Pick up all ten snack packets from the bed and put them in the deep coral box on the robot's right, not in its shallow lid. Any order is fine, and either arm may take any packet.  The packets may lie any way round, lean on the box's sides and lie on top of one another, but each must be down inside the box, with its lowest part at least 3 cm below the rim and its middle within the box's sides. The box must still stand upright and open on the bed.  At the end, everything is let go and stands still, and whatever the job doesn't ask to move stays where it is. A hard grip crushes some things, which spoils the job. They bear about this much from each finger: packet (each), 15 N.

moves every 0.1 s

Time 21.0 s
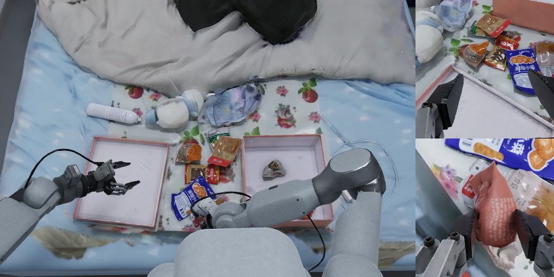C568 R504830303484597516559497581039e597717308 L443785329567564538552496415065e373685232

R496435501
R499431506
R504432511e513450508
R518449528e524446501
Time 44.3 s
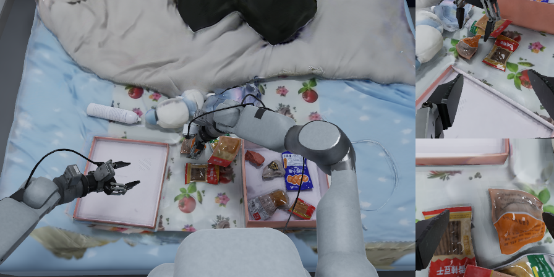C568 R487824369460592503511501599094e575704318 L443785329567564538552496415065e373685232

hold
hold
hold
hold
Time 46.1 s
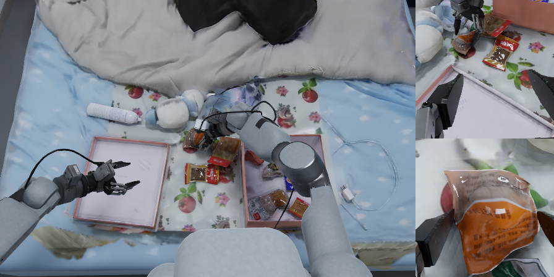C568 R493843385454588512519497598084e565725312 L443785329567564538552496415065e373685232

R499500500500500500492
R499500500500500500492
R499500500500499500492
R498500499500499500492
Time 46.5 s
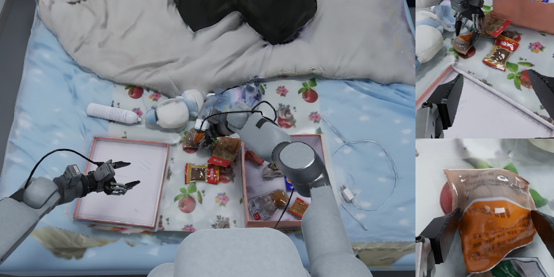C568 R493843385454588512519497598074e565725312 L443785329567564538552496415065e373685232

R498500500500500500492
R499500500500500500492
R499500500500500500492
R499500500500500500492
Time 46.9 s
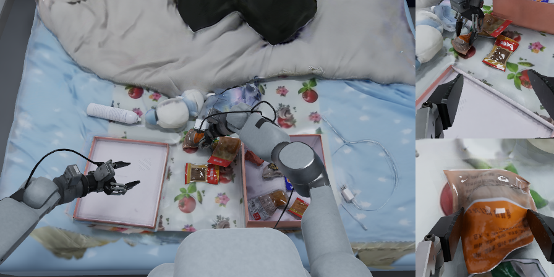C568 R493843385454588512519497598064e564725312 L443785329567564538552496415065e373685232

R499500500500500500492
R500500500500500500492
R500500500500500500492
R500500500500500500495
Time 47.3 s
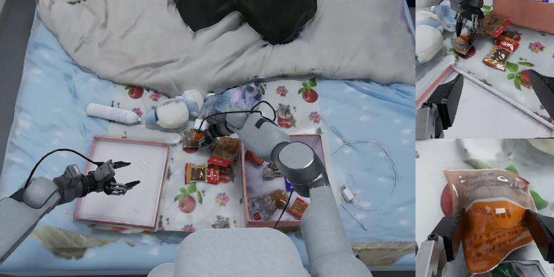C568 R493843385454588512519497598062e565724312 L443785329567564538552496415065e373685232

R501482500500500500495
R501463500500500500506
R498441503
R494430502
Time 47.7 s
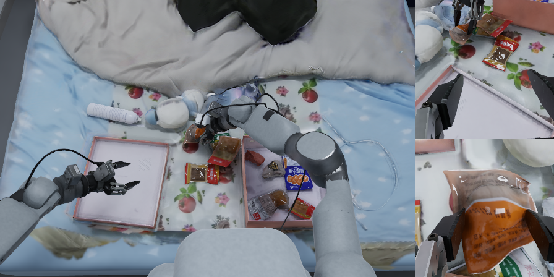C568 R494829385455588512520497598062e576714315 L443785329567564538552496415065e373685232

R493427499e539466505
R495426500e535471501
R501429494501498503500
R508433489501495502500
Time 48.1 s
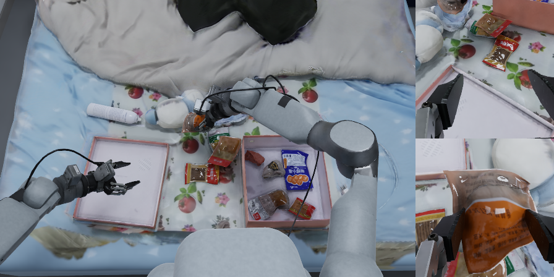C568 R495802384454588511518497598062e590702315 L443785329567564538552496415065e373685232

R530459475500492500500
R542479464501489500500
R554497457500488500500
R552498455500487500500
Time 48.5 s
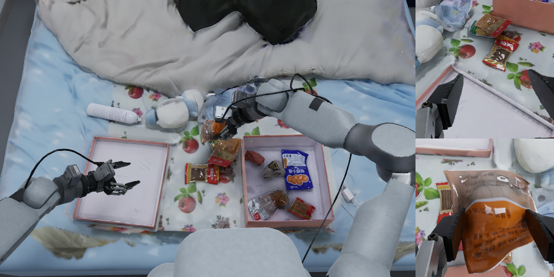C568 R513795371452588505503496600062e609693309 L443785329567564538552496415065e373685232

R550497457500487500500
R550497457500488500500e543496468
R551498458500488500500e542499465
R550498458500489501500
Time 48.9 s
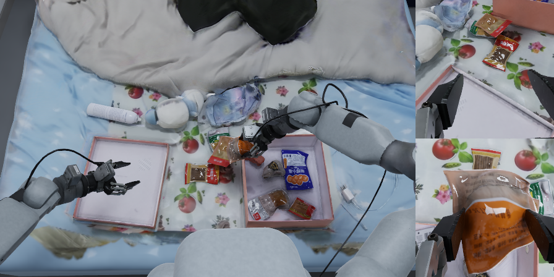C568 R534795354453588497486496599062e625690297 L443785329567564538552496415065e373685232

R549500458500489501500
R551502458500488500500
R536525470500491500500
R520547482500495500500e503525493
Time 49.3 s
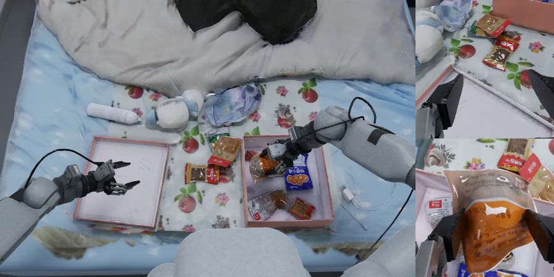C568 R551801341453588490472495596062e634691287 L443785329567564538552496415065e373685232

R507564488e492537504
R499567495
R496561500
R500556501
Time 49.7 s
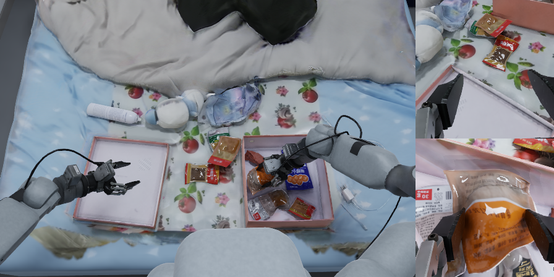C568 R550825339453588489471496595062e629704290 L443785329567564538552496415065e373685232

R502544501
R502534500e489525501
R501524501e493520499
R499518501
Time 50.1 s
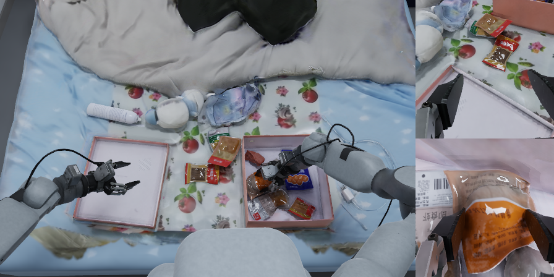C568 R550838339453588489471497596062e624712292 L443785329567564538552496415065e373685232

R500510502500500500516
R501505502500500500516
R501501502500500500512
hold
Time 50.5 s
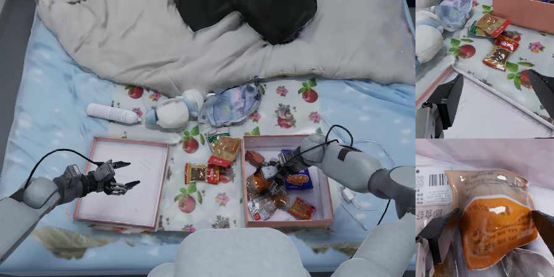C568 R551840339453588489471497596077e624714292 L443785329567564538552496415065e373685232

hold
hold
R500481501
R500463501
R495444508501507500500
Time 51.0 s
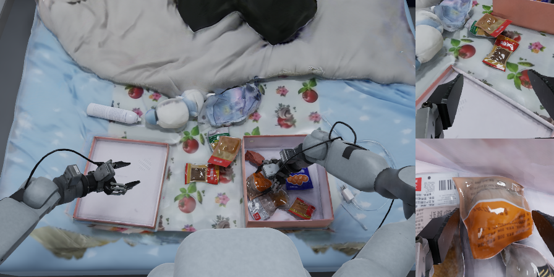C568 R551832339454588489473498596077e627710290 L443785329567564538552496415065e373685232

R490436511501514501500
R483446513501521501500e525487473
R481460516501527501505e519499474
R477474512501529502507
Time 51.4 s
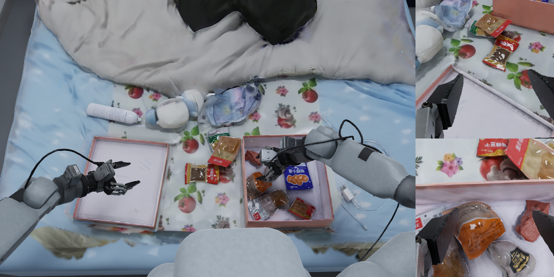C568 R546813345453588506507497600079e635705282 L443785329567564538552496415065e373685232

R481483511501529501506
R481489511500528501505
R481492512500528501500
R482495513500529500500
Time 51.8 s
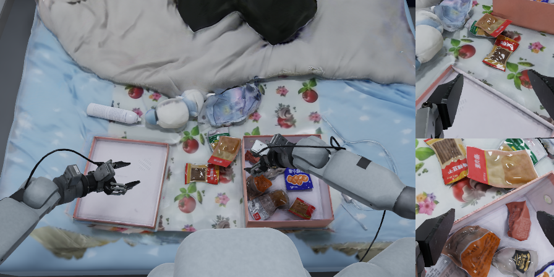C568 R540809351460588527549496587085e636710278 L443785329567564538552496415065e373685232

R479496511499529501500
R479497512499528501505
R480498513500528500505e477527513
R480499514500529500507e472526518
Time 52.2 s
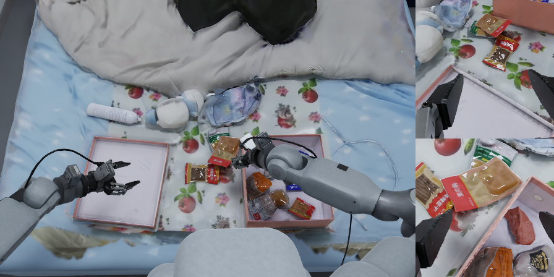C568 R532808357475588541581496558090e628722281 L443785329567564538552496415065e373685232

R481500513500529500500
R482500514500529501505
R483501515500529501500
R484501516500530500500e451523522
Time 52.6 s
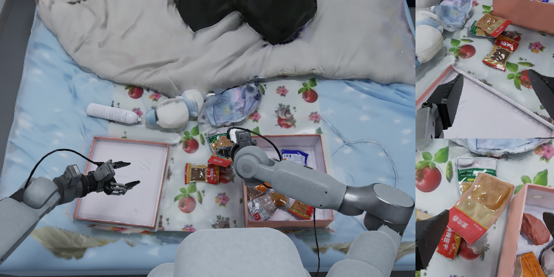C568 R524808363494588548598497519095e611734289 L443785329567564538552496415065e373685232

R484502516499530500500e446520522
R485509518500529500505
R486516518500530500505
R494534509499519499500
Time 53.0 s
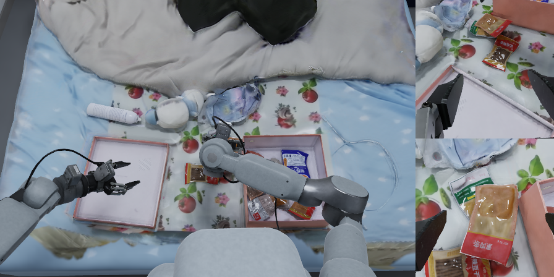C568 R516812369512588547598498480099e590742295 L443785329567564538552496415065e373685232

R499543504499507499500
R508532500499503498500
R503512498
hold
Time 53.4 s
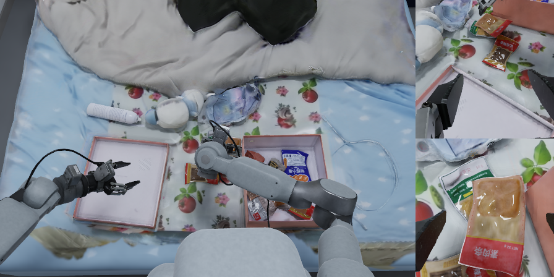C568 R517822369515588545597496475100e585745294 L443785329567564538552496415065e373685232

hold
R502499501
R502499501
hold
R504512499500507500500
R507524497500514500500
R506535494499514500500
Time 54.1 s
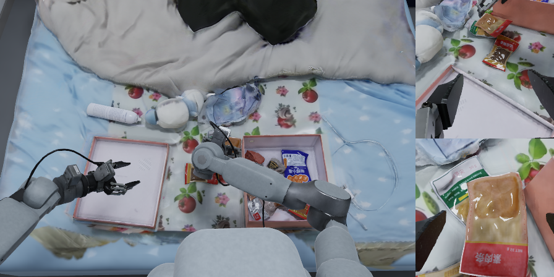C568 R517825370519588544594497466100e582747293 L443785329567564538552496415065e373685232

R506538494499511499500
R504532497499506499500
R502527497
R502519498500500500495
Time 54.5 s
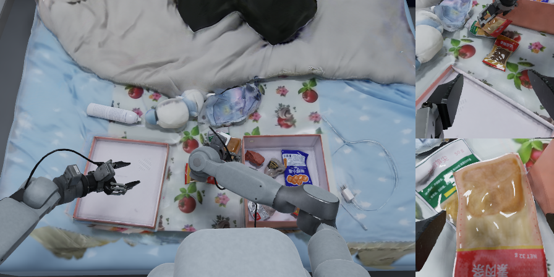C568 R519838369523588542590497457100e575750291 L443785329567564538552496415065e373685232

R501516497500500500495e499499502
R499509497499499500492e500497503
R500502500500499500492
R499499501500500500492
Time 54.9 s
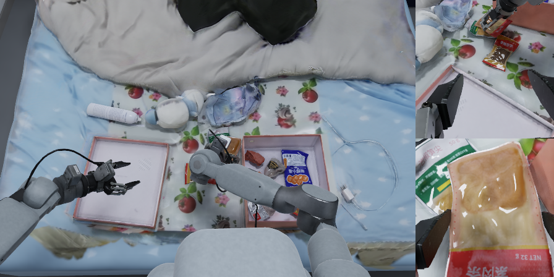C568 R519841368523588542590496457092e575750291 L443785329567564538552496415065e373685232

R499500501500500500492
R500501501500500500492
R499500500500500500492
R499500500500500500492
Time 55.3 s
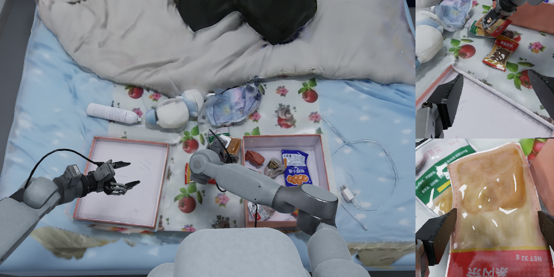C568 R519841368524588542590496457080e575750292 L443785329567564538552496415065e373685232

R499500500500500500492
R500500500500500500492
R500500500500500500492
R500500500500500500492
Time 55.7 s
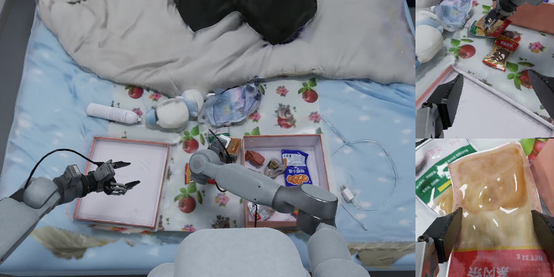C568 R519841368524588542590496457070e575750292 L443785329567564538552496415065e373685232

R500500500500500500492
R500500500500500500492
R500500500500500500492
R500500500500500500492
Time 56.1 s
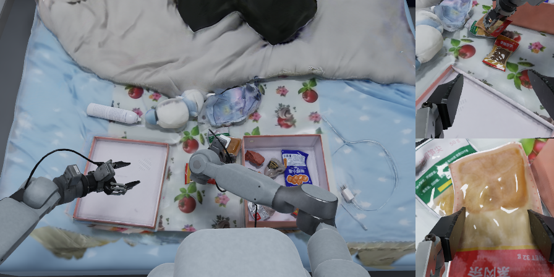C568 R519841368524588542590496457065e575750292 L443785329567564538552496415065e373685232

R500500500500500500495
R499488500500500500495
R498475501500500500506
R495461503
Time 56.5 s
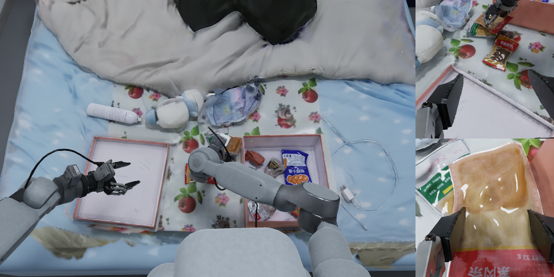C568 R518835368524588541590495457064e576748293 L443785329567564538552496415065e373685232

R495454503
R495450503
R496450502
R504449500
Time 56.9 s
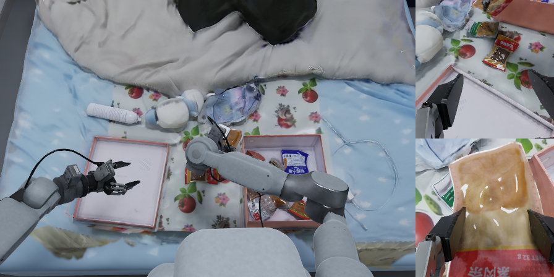C568 R517817367523589539590497456064e581739299 L443785329567564538552496415065e373685232

R515446502501498500500
R534452501
R545463493500499500500e550457504
R556481486498499501500e557470489
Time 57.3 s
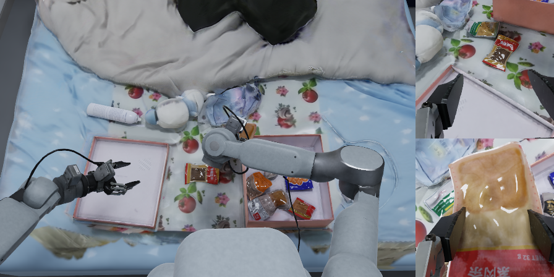C568 R531801366522589539590497457064e598718307 L443785329567564538552496415065e373685232

R559490486
R563498482498499501500
R561500481497499502500
R562501482497499502500
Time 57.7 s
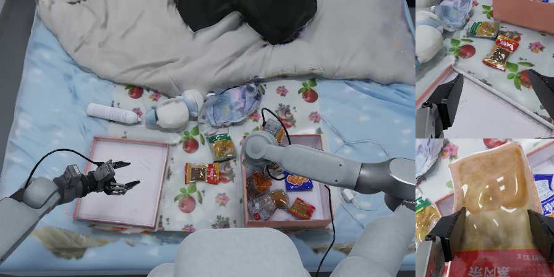C568 R556799360520591538591498458064e621711295 L443785329567564538552496415065e373685232

R562501481498500502500
R561510482498500502500
R558519484497500502500
R547539489
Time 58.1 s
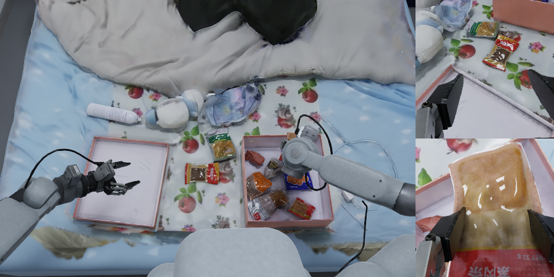C568 R579803356517592536591500458064e636707280 L443785329567564538552496415065e373685232

R535554494
R521559496
R514555498
R505542501e491523500
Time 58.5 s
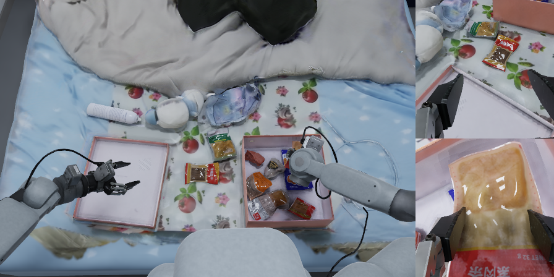C568 R586824356517592535591499458064e635712278 L443785329567564538552496415065e373685232

R506534499e493520498
R504525500
R503519500
R502511500500500500516
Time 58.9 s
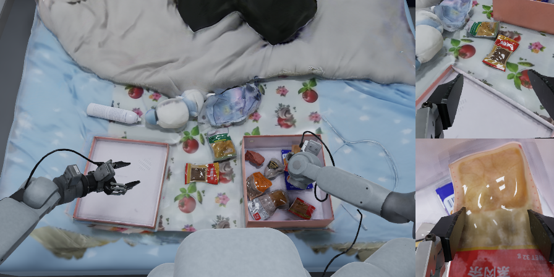C568 R587832356517592535591499458066e633717279 L443785329567564538552496415065e373685232

R501507498499500500516
R500503498499500500512
R500502498
R500502498
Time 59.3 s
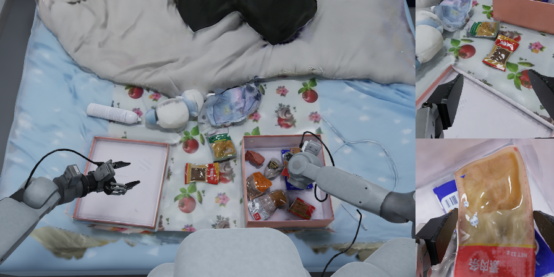C568 R588833356517592534591499458079e633717279 L443785329567564538552496415065e373685232

R500502498
R500501498
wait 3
R499484500
R498467500
R488448508501497501500
R478441511500494502500
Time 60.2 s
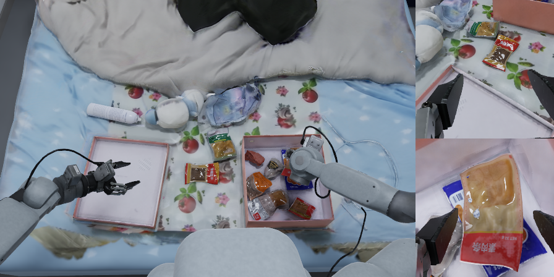C568 R587824355517593532591497459079e635713278 L443785329567564538552496415065e373685232

R460451516498491502500e495497509
R450463520497488501500e484506520
R438481520496487502505
R441490521496487502505
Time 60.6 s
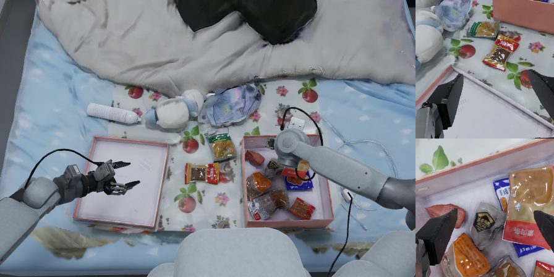C568 R565809361509595529597498477082e628714287 L443785329567564538552496415065e373685232

R441495522496487501506
R443496523496487500500
R441497522495486500505
R443498522495487499500
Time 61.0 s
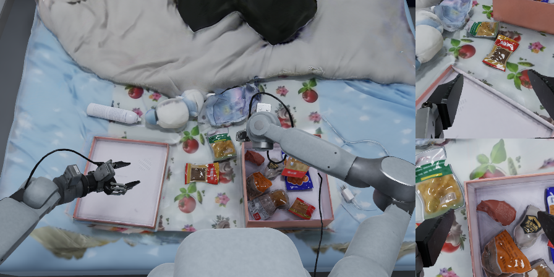C568 R543808367503597523600498495087e614716299 L443785329567564538552496415065e373685232

R443498523495487499500
R442498522495487499500
R453513521496490499500
R462529518497492499500
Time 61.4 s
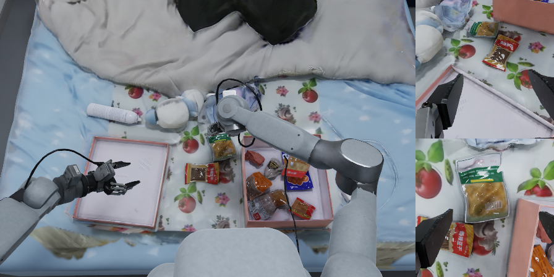C568 R518811375499599516599498516089e592717310 L443785329567564538552496415065e373685232

R485542510498496498500e467503509
R499544503e481503504
R509526504
R505508503
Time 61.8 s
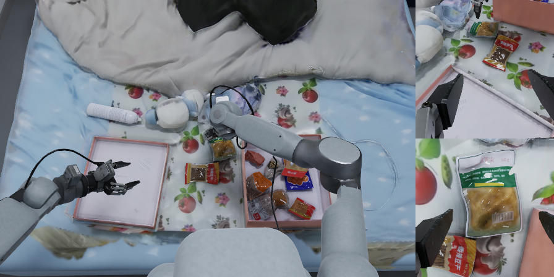C568 R516824376501599514598497518089e583719312 L443785329567564538552496415065e373685232

R500499502
R500498502
R500498502
R500499502
R500499502
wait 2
R501514501501504500506
R502529501501508500506
R503539495499507500505
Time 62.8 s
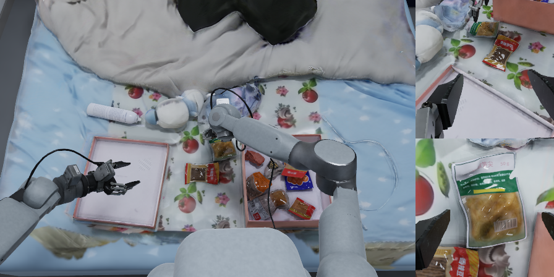C568 R516830377501599516599497512094e580722311 L443785329567564538552496415065e373685232

R503540495499505500500
R504532498499503499500
R503526497e486505500
R502519498499500500495e490501501
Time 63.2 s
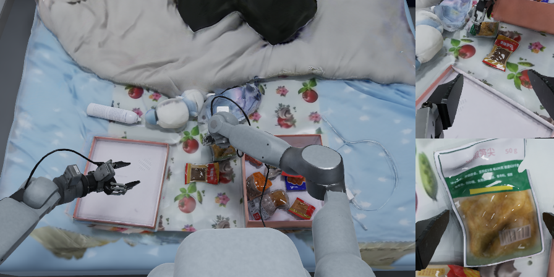C568 R516841376501599515600497509094e575726310 L443785329567564538552496415065e373685232

R503514500500500499495
R503507501500500499492
R500504498500500500492
R500503497500500500492
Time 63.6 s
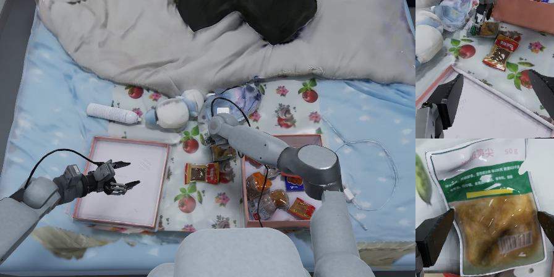C568 R516843377502599516600497509085e574726310 L443785329567564538552496415065e373685232

R501503497499500500492
R501503498499500500492
R501502498499500500492
R499502498500500500492
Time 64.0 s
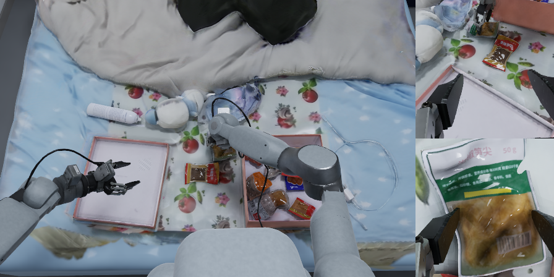C568 R517844377502599515600497509075e574726310 L443785329567564538552496415065e373685232

R499501498500500500492
R500501499500500500492
R501500500500500500492
R501500500500500500492
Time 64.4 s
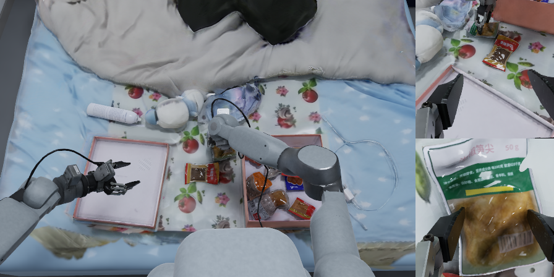C568 R516844376501599515600497509066e574726310 L443785329567564538552496415065e373685232

R501500500500500500492
R501500500500500500492
R500500500500500500492
R501500500500500500492
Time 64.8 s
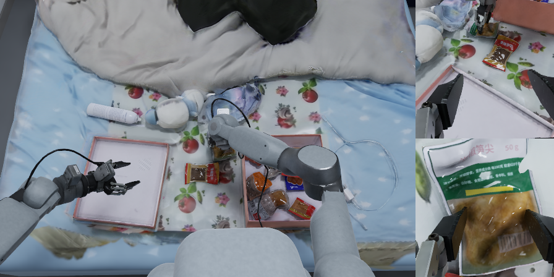C568 R516844376501599515600497509061e574726310 L443785329567564538552496415065e373685232

R501500500500500500495
R501487500500500500495
R501474501500500500506
R497458503
